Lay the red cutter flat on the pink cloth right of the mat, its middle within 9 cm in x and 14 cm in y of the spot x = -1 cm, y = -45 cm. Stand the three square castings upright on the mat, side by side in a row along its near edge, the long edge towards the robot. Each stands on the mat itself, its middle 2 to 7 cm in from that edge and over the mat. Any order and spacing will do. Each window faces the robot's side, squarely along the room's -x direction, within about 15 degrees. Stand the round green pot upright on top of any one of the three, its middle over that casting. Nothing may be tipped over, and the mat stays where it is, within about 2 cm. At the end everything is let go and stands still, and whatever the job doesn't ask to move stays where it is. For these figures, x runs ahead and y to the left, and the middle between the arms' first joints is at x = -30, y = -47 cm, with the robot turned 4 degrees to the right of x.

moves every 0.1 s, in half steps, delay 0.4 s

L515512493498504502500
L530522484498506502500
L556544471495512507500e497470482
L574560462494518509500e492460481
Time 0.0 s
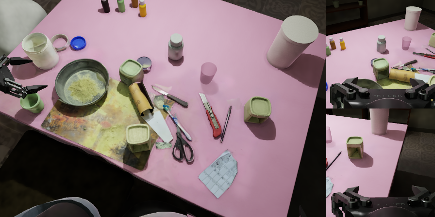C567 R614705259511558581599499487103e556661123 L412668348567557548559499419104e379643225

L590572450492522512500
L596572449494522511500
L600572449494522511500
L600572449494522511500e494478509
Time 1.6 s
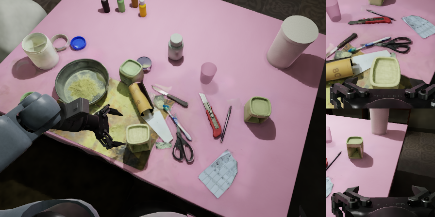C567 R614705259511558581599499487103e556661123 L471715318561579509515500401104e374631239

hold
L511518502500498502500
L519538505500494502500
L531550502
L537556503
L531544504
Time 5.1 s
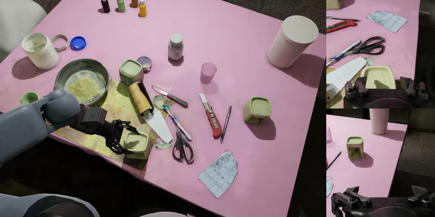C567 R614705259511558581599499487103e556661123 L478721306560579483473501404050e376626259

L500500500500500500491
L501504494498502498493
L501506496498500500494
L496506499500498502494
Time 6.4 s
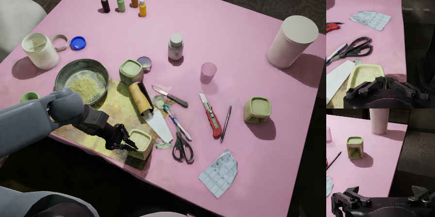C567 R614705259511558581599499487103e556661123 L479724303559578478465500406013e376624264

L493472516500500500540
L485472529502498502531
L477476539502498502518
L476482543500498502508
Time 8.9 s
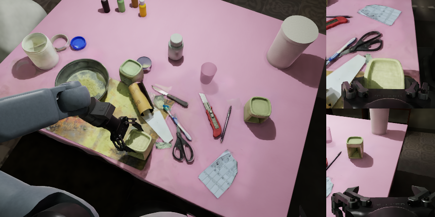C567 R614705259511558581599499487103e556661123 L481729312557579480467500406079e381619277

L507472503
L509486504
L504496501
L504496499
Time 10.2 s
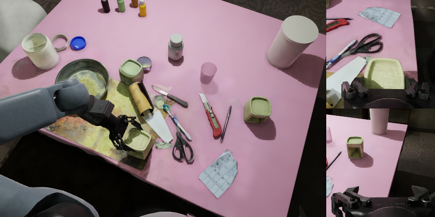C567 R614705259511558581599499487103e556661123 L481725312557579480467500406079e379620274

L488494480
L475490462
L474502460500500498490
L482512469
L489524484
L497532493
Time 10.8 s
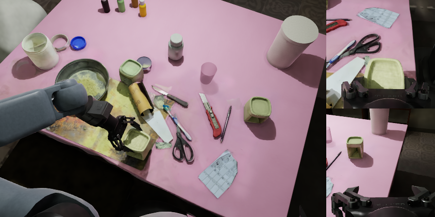C567 R614705259511558581599499487103e556661123 L478724308557579479467500406079e378622270

L498522500
L496512499
L498504498498500502525
L498504498498500502525
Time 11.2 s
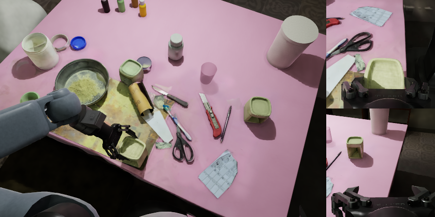C567 R614705259511558581599499487103e556661123 L476727304558579480466501406079e376624264

L496504501500500500522
L494506499500500502508
L494506499
L498504498
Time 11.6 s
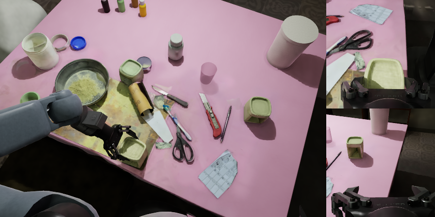C567 R614705259511558581599499487103e556661123 L476728304558579479466500406095e377623266

hold
hold
hold
hold
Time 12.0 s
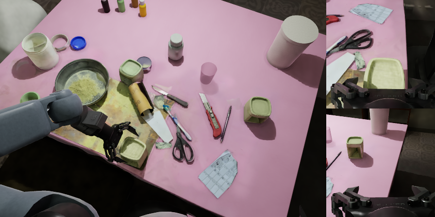C567 R614705259511558581599499487103e556661123 L476729304557579479466500406102e377623265

L487484505
L475466509
L471448520
L470440522502502500500
L499452529502510502460
L531468535503514504460
L570486538505522507469
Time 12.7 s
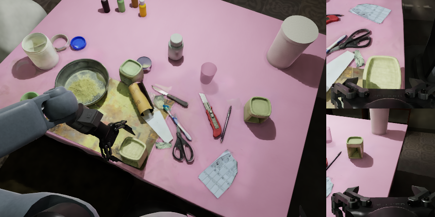C567 R614705259511558581599499487103e556661123 L471723305557579478466499406102e376624262

L593502541506528511488
L603508542506532511500
L600512546506532511500
L599518549506532511500
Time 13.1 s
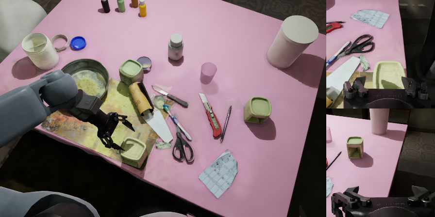C567 R614705259511558581599499487103e556661123 L477717312553581475457500410065e381621272

L602518556508532511500
L600520556510530508500
L601522558510530508500
L600524556510532508500
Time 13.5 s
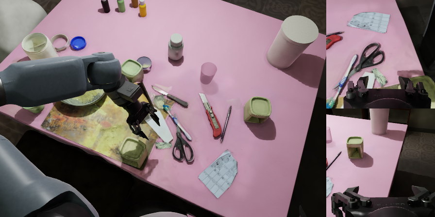C567 R614705259511558581599499487103e556661123 L499719320539586467436499423063e402610303

L603524558511532506500
L599526561511530506500
L599526563511530506500
L595520561511528506500
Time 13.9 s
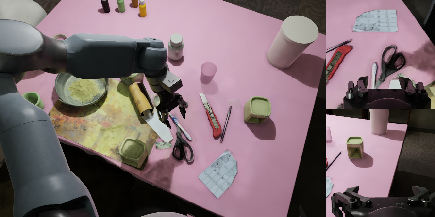C567 R614705259511558581599499487103e556661123 L520723330525590465420499440063e431608322

L586516559511524504500
L562510547509518502500
L543506535506512501500
L518502521
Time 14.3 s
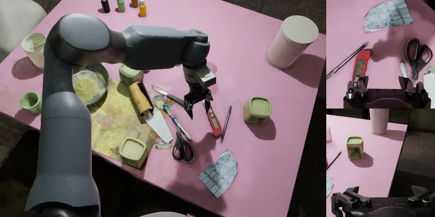C567 R614705259511558581599499487103e556661123 L540728340513594468408499460063e458612329

L505500507
hold
hold
hold
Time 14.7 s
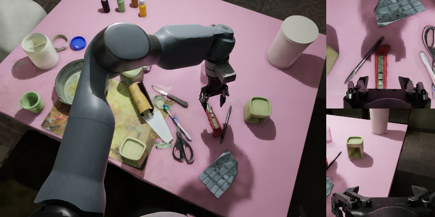C567 R614705259511558581599499487103e556661123 L549730347509595471405500470063e473616328

L500520500
L501542496
L506562487
L507566482
L505552485
L504536489
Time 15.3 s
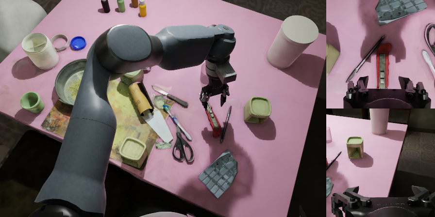C567 R614705259511558581599499487103e556661123 L549734347509595471405500469063e475619328

L505516495500500500460
L502506498500502500460
L502500502500500500460
L502500502500500500467
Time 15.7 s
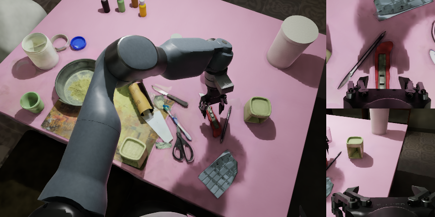C567 R614705259511558581599499487103e556661123 L550744344509595471405500470063e477624328

L502500500500500500467
L502500498500500500467
L502472498
L500444500
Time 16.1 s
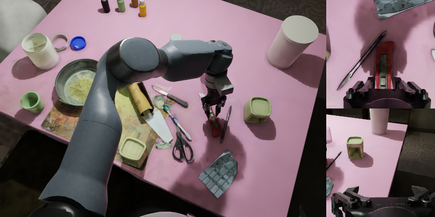C567 R614705259511558581599499487103e556661123 L550745344509595471405500470033e478625327

L503454504
L502482502
L499500496
hold
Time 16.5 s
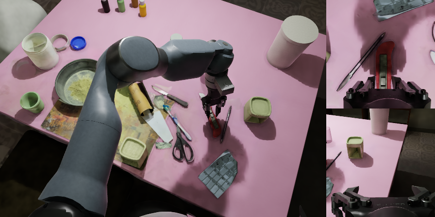C567 R614705259511558581599499487103e556661123 L550740343509595471405499470033e477624328

hold
hold
L488500482500494500490
L479498465500488500490
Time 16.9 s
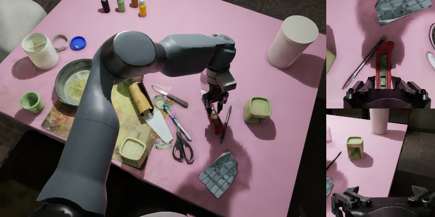C567 R614705259511558581599499487103e556661123 L551738344509595471405500470033e474620328

L465488431498480500490
L456480405498472500490
L446482384496470499490
L443488372495470497490
L441496371495468497490
L441500371496468499490
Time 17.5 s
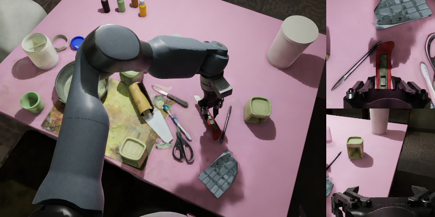C567 R614705259511558581599499487103e556661123 L544736334514595473411500454033e462616329

L441498373498470498490
L441496371498470500490
L447498380498472500490
L455500390500474500490
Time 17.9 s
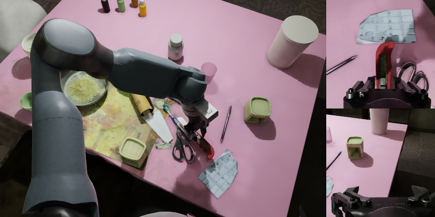C567 R614705259511558581599499487103e556661123 L532736312522595477427500432033e441614327

L470520426500482500490e487514494
L482540448498492500490e520506508
L491544485
L497536494
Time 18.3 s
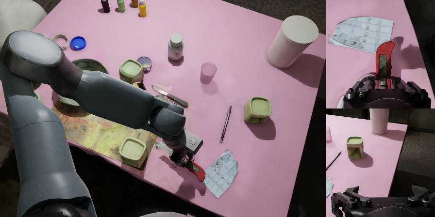C567 R614705259511558581599499487103e556661123 L521737291525595484444501417033e428618323

L503520504e524494510
L503508504e520488508
L503500506502502500529
L501502504500500500529
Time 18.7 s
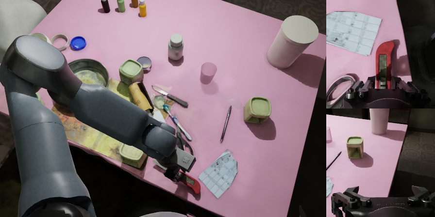C567 R614705259511558581599499487103e556661123 L519744284526595483447499415033e428621323

L503500504500500500526
L500500502500500500509e515484505
Le515484505
hold
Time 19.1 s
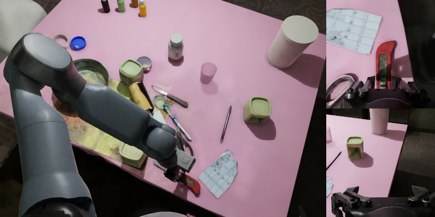C567 R614705259511558581599499487103e556661123 L519745284526595483447499415052e431620324

hold
hold
hold
L499478504
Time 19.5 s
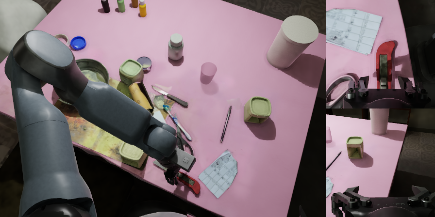C567 R614705259511558581599499487103e556661123 L519745284526595483447499415061e432618324

L497454505
L516444521499496496500e502440498
L535446536497492494500e516438501
L566464571499488492540
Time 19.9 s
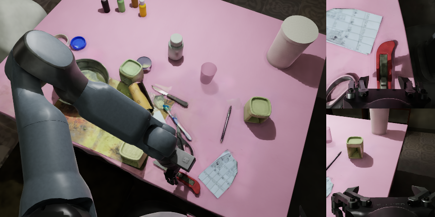C567 R614705259511558581599499487103e556661123 L519744285525595483447499415061e432616324

L588478589496484489540
L600480601495480487532
L598476602496480489513e549490513
L600472601497480486500e555488512
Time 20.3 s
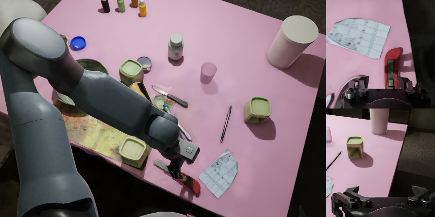C567 R614705259511558581599499487103e556661123 L525734291530594482452499412071e434609324

L601470605499480486500
L599474603497480486500
L602476599497480486500
L600478601497480486500
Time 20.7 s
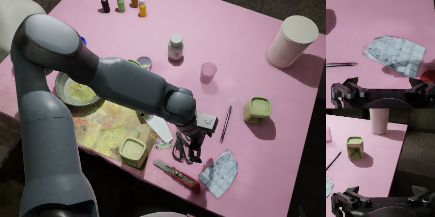C567 R614705259511558581599499487103e556661123 L546729310541590484464499407102e442608326

L602476599497480484500
L593476596499480486500
L586476590500482488500
L566480567498488490500
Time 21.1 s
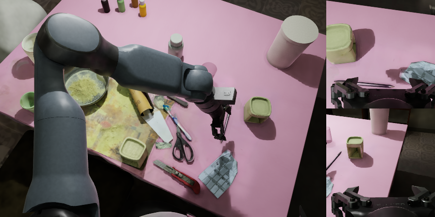C567 R614705259511558581599499487103e556661123 L567724329551585488477499403102e451611328

L546486550499490492500
L521494527499494496500
L507498507
hold
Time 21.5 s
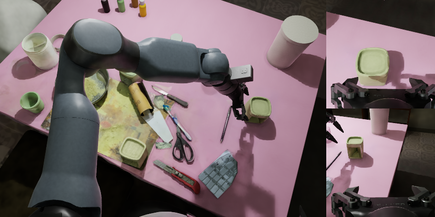C567 R614705259511558581599499487103e556661123 L582719344559580492488500401102e460615329

hold
hold
L516516497
L528534495502502500500
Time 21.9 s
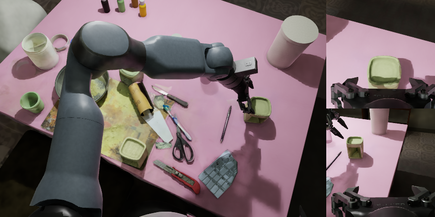C567 R614705259511558581599499487103e556661123 L586718349561579494491500400102e464617329

L537550491
L540556497
L533548500
L521534504
L510514508500498502460
L503506504500500502460
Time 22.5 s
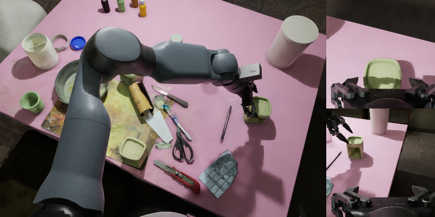C567 R614705259511558581599499487103e556661123 L592725347561579494490500401102e469621329

L500500500500500500460
L500500500500500500460
L500500500500500500460
L500500500500500500460
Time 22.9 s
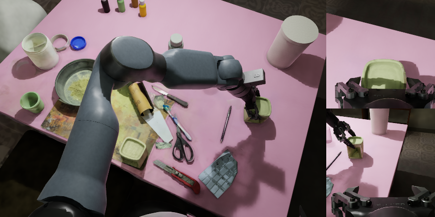C567 R614705259511558581599499487103e556661123 L596731347561579494490500400084e475625328

L500472500
L500444500
L505450503
L509472502
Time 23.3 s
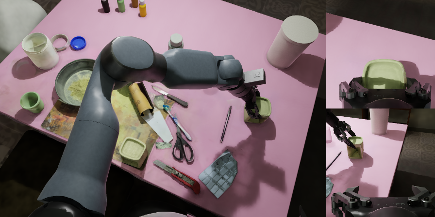C567 R614705259511558581599499487103e556661123 L596731347561579494490500400084e475624328

L504494497
L502494500
L502494502
L502494502
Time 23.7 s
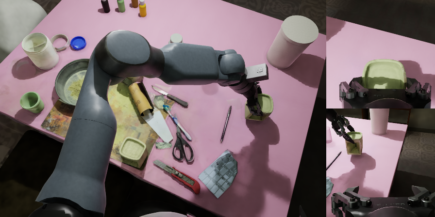C567 R614705259511558581599499487103e556661123 L596725347560580494490500400084e473621328

L504494501
L502494502
L502496502
hold
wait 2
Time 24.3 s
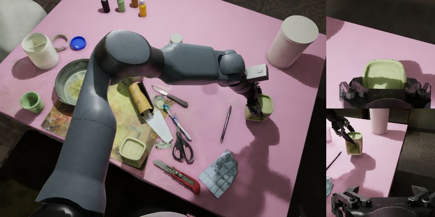C567 R614705259511558581599499487103e556661123 L596724347560579494490500400084e473621328

L480498494
L457498490500502500490
L417496483500504500490
L392494476
L373492465500504500490
L371486455500506500490
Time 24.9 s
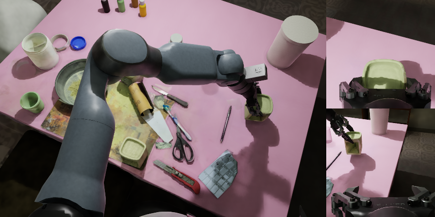C567 R614705259511558581599499487103e556661123 L592723346561579494490500400084e467620329

L370486447498506500490
L374486446
L374490438498506500490
L376490434498506500490
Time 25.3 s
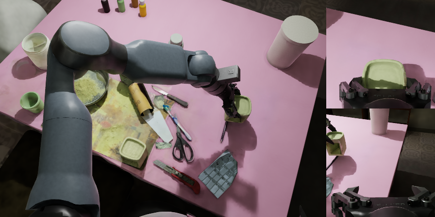C567 R614705259511558581599499487103e556661123 L567721342561579493488500401084e446614327

L374494438e376500434
L373496442498504500490e377508421
L369500455498504500490
L370498470500504500490
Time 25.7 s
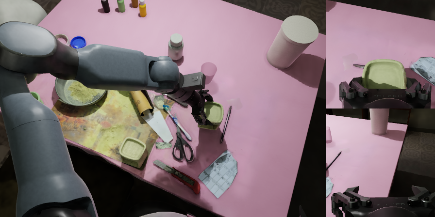C567 R614705259511558581599499487103e556661123 L541719333560579492486500401084e421610318

L368498492500504500490
L369498506
L368500525500502500490
L366502533500502500490
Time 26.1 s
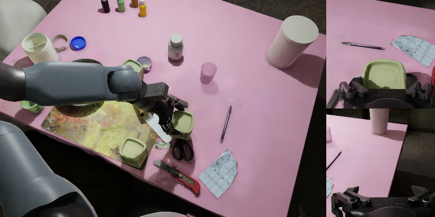C567 R614705259511558581599499487103e556661123 L514718325560580490482501402084e398612302

L366502533500502500490
L361504530500502500490
L371504508500506500490
L377506486500508500490
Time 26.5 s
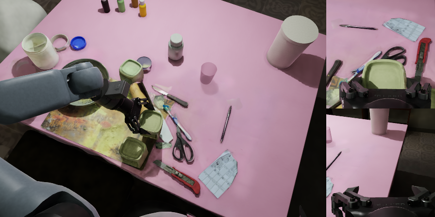C567 R614705259511558581599499487103e556661123 L487718327560579487478500402084e384617282

L403516449500510500490
L422526429500510500490
L456540431498510500490
L479550453498506500490
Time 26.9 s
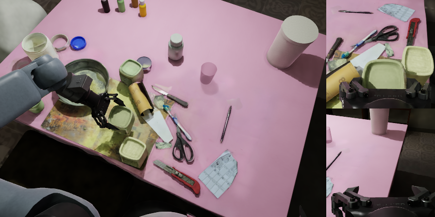C567 R614705259511558581599499487103e556661123 L460718328559579483472500404084e378623267

L496544476e501482514
L496540489e502482524
L499522496
L499510494
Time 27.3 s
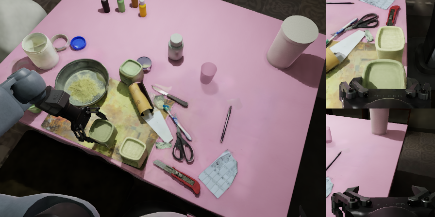C567 R614705259511558581599499487103e556661123 L449725317558579480466501406084e375627257

L500504498500500500520
L500504498500500500520
L500504498498500500518
L499504496498500500506
